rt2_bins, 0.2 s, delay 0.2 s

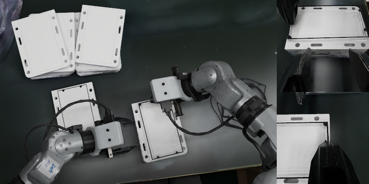R 267 -39 59, -14 69 -72, 98 18 -2, 1. L 188 22 68, 12 -83 -55, -99 -15 2, 51. Camera 159 5 869, 16 -1 -99, -6 -100 0

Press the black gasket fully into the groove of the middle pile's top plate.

0 128 127 127 130 129 129 255 128 128 128 128 128 128 95
